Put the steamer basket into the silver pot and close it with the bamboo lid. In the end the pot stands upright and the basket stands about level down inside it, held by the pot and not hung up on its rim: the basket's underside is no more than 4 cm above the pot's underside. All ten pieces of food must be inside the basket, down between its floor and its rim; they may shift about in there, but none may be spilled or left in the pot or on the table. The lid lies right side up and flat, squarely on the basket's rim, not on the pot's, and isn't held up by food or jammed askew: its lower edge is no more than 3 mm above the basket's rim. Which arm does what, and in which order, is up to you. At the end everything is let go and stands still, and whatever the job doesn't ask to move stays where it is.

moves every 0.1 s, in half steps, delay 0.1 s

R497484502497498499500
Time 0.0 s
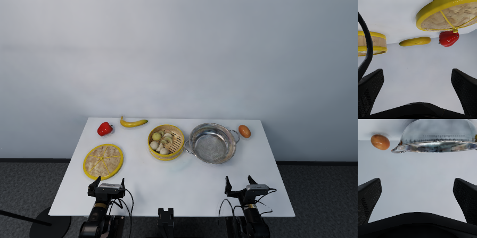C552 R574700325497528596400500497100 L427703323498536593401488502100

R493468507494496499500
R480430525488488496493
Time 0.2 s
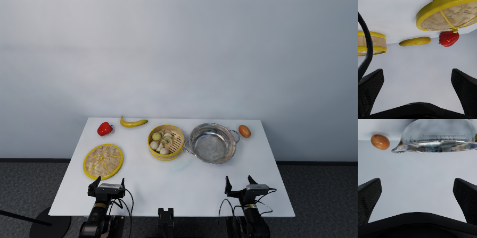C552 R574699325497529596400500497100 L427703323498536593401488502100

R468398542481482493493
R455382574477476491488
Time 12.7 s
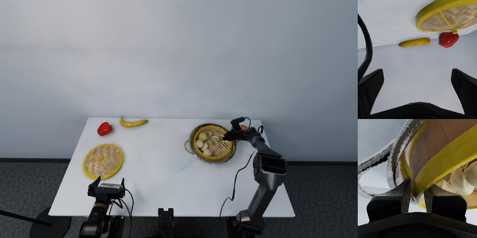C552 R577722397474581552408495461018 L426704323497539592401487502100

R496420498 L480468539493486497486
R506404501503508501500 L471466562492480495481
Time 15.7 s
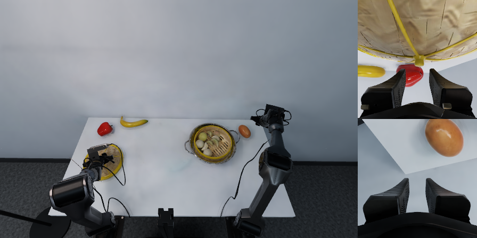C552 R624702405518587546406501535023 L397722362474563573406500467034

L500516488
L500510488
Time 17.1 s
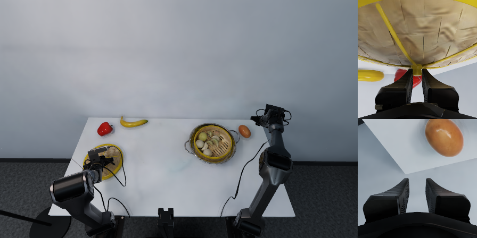C552 R624702405518587546406501535023 L397724360473563573406499466013

L501492502
L503482501
L503458501499500503490
L504434502
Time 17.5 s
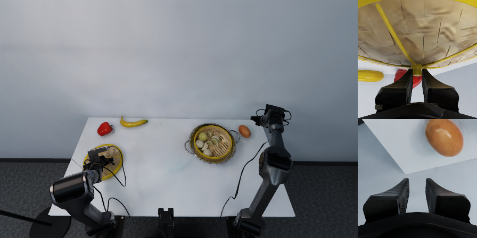C552 R624702405518587546406501535023 L397723359473564572406499466013

L515402509500504507490
L528380513500508507490
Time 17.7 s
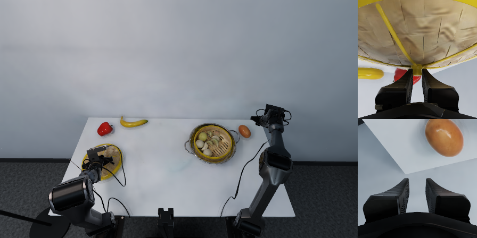C552 R624702405518587546406501535023 L397717359472564571406498466013

L560380516500520507490
L587390517500528504490
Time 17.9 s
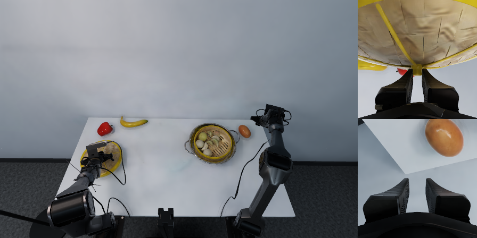C552 R624702405518587546406501535023 L401708361474564572405495470013

L617412520501538502490
L637428521503544501490
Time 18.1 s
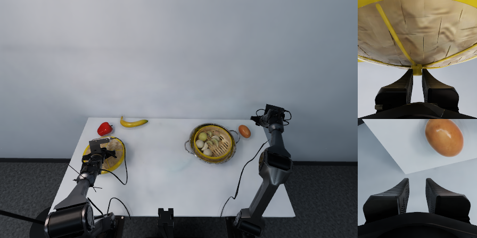C552 R624702405518587546406501535023 L410701362481564574402494480013

L649448525503548501490
L654460525503548498490
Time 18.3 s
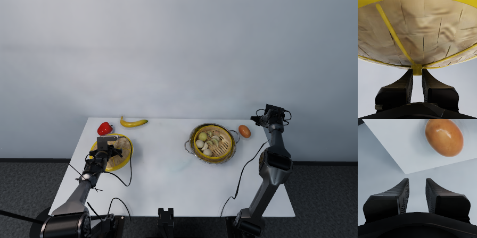C552 R624702405518587546406501535023 L422698364492565576400495493013

L655468526503548498490
L656476528503546498490
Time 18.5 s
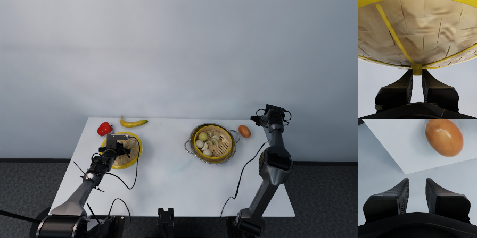C552 R624702405518587546406501535023 L435696366503564577400495508013

L656482528503544498490
L656484528503542498490
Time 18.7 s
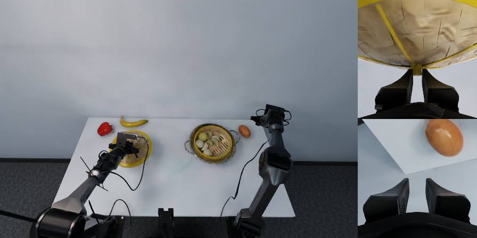C552 R624702405518587546406501535023 L448696368513565575402496521013

L655480531505540497490
L658476531505540497490
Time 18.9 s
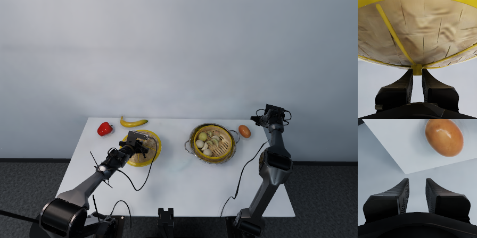C552 R624702405518587546406501535023 L461697369522566572405496532013

L658474531507536496490
L660474530507536496490
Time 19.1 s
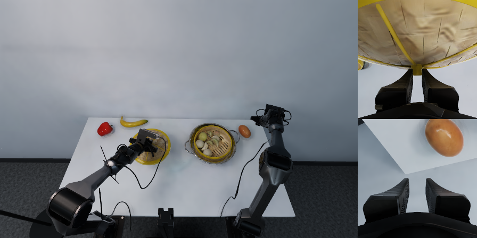C552 R624702405518587546406501535023 L473696372530565570410497543013

L659476529506532494490
L658476527504530495490
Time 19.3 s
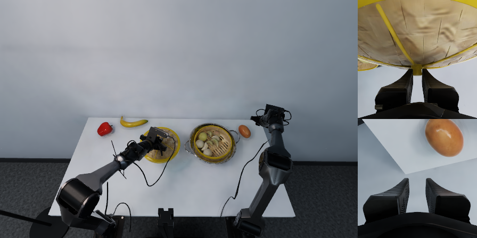C552 R624702405518587546406501535023 L486696375537564567414497551013

L657478525503528493490
L656478524505526492490
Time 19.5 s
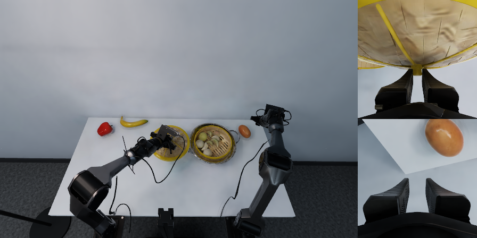C552 R624702405518587546406501535023 L499696377543564564418498557013

L654476522505524492490
L655474519506522491490
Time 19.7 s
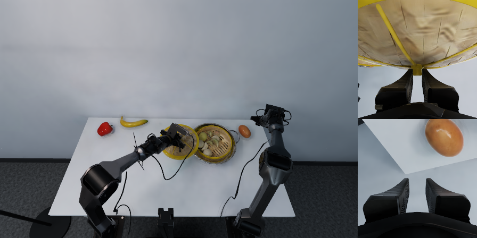C552 R624702405518587546406501535023 L512696379549563561423499563013

L655474519505522492490
L653472520505520492490
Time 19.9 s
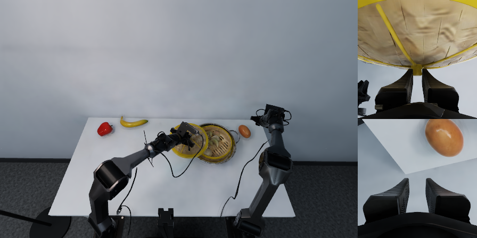C552 R624702405518587546406501535023 L525696381553561558426500568013

L642476518503518493490
L630478514503516493490
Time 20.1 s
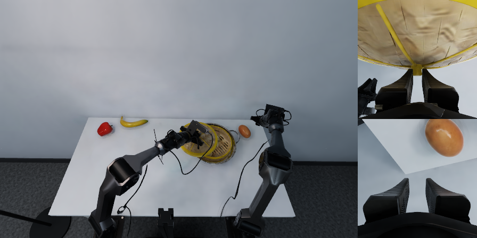C552 R624702405518587546406501535023 L537696384557560556430500572013

L604488509501514494490
L583494506502510496490
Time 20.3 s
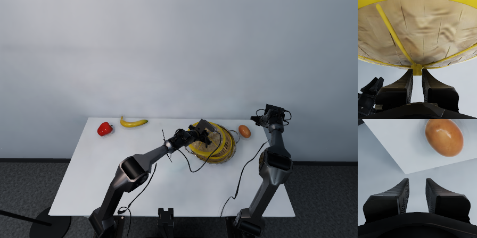C552 R624702405518587546406501535023 L547697385560560553433501574013

L552498502503508498490
L531496499
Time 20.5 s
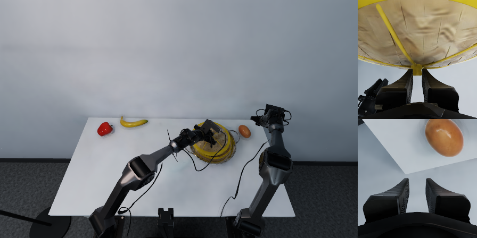C552 R624702405518587546406501535023 L552700386561560552434501575013

L515484497
L511474498504502495490
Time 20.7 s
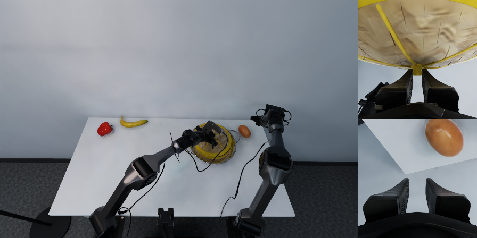C552 R624702405518587546406501535023 L553702386561561551435501576013

L509468499504502495490
L509468499504502495490
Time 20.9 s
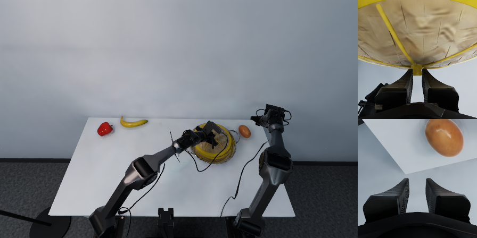C552 R624702405518587546406501535023 L553702386561561551435501576013

L508468497504502495490
L508468497504502495490
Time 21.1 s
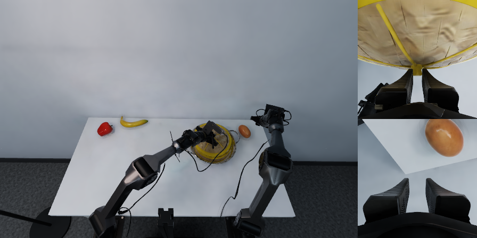C552 R624702405518587546406501535023 L553702386561560551435501576013

L507470496
L505474497
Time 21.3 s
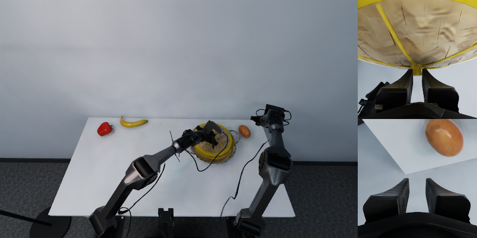C552 R624702405518587546406501535023 L554701386562560552435501576013

L502482496
L499488498
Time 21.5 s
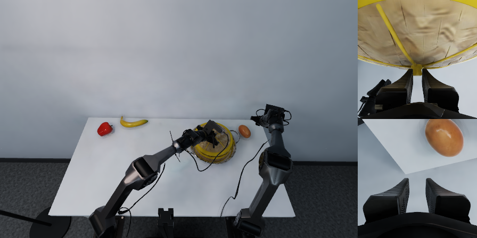C552 R624702405518587546406501535023 L554699386562559552435501576013

L500494500
hold
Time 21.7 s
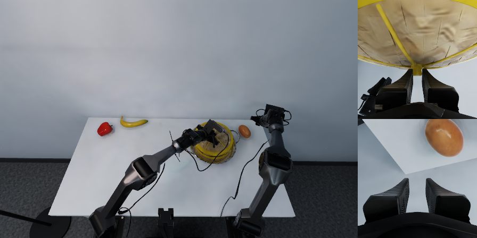C552 R624702405518587546406501535023 L554698386563558552435501576013

hold
hold
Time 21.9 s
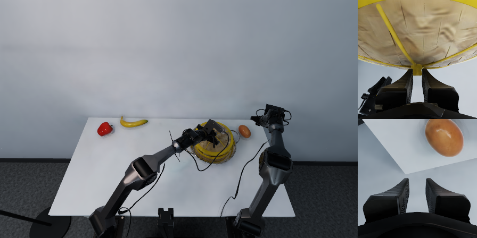C552 R624702405518587546406501535023 L554698386563558552435501576013

hold
L501508497
L503514493
L505528492
L504538495
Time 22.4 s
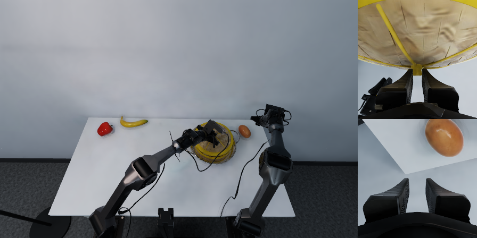C552 R624702405518587546406501535023 L554700385562559551436501577013

L502532499
L501526502
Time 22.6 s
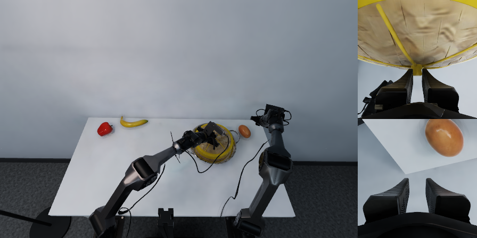C552 R624702405518587546406501535023 L554702384563559551436501577013

L501520502
L501514502
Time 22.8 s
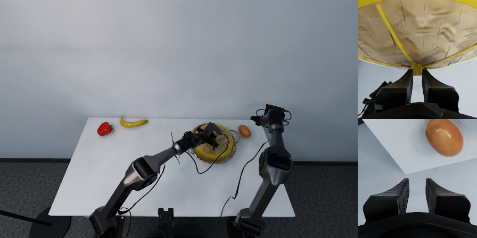C552 R624702405518587546406501535023 L554703384563558551436501577013

L501514502
L499514503
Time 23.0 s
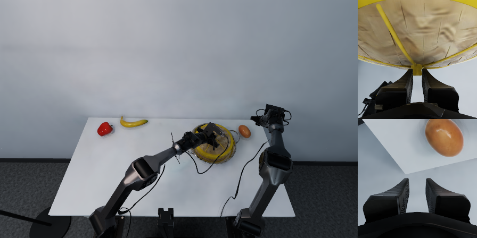C552 R624702405518587546406501535023 L555702384563558551436501577013

L499514503
L499514503
L499514503
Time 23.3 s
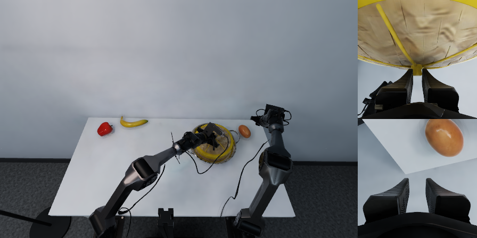C552 R624702405518587546406501535023 L555703384563558552436501577013

L500512500
L500508500498498501514
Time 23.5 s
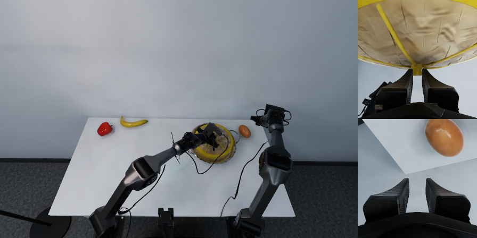C552 R624702405518587546406501535023 L555704384563558552436501577013

L500506500498498501512
L500504500498500501509
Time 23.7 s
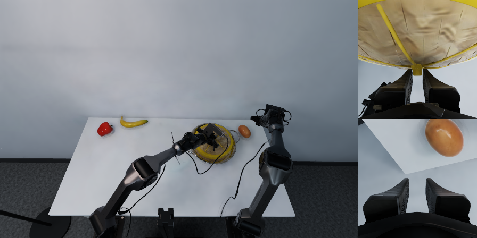C552 R624702405518587546406501535023 L555704384563558552435502576024

L500504500
hold
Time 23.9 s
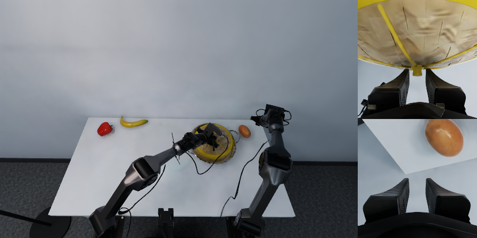C552 R624702405518587546406501535023 L555704384562558552435501576024

hold
hold
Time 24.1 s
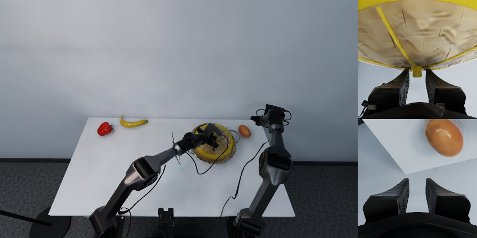C552 R624702405518587546406501535023 L555704385562558552435501576024

hold
hold
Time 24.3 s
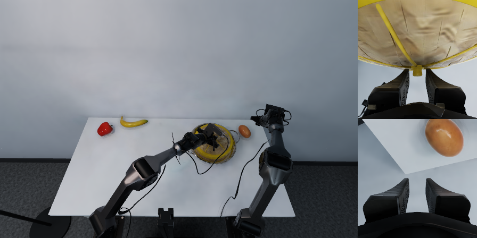C552 R624702405518587546406501535023 L555704385563558552436501576024

L497504499
L497504499
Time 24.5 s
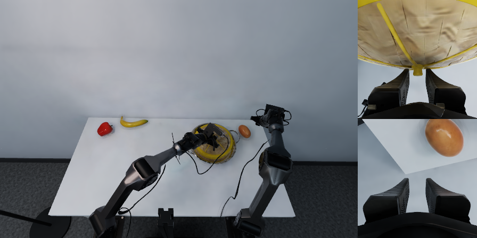C552 R624702405518587546406501535023 L555704384563558552436501576024

hold
hold
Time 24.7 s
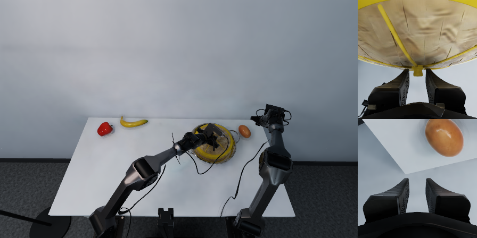C552 R624702405518587546406501535023 L555704384563558552436501576024

hold
L499490498
L499478498
L491456494
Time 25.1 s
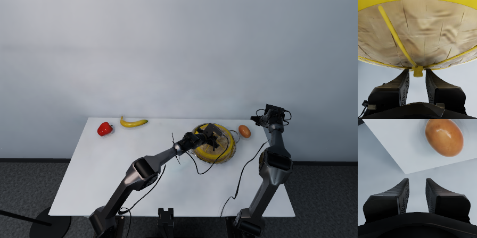C552 R624702405518587546406501535023 L555704384562559551436501576024

L485436488
L457436466
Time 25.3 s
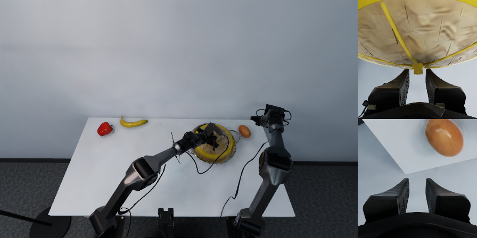C552 R624702405518587546406501535023 L554701383562560551436501577024

L432444446
L409470425
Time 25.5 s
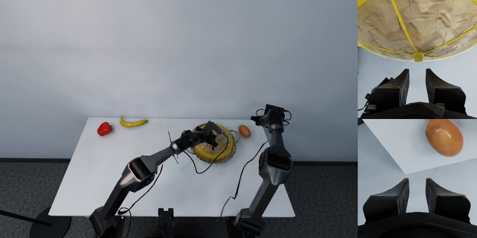C552 R624702405518587546406501535023 L549696379562560551436501577024

L399482417
L408490424504500495500
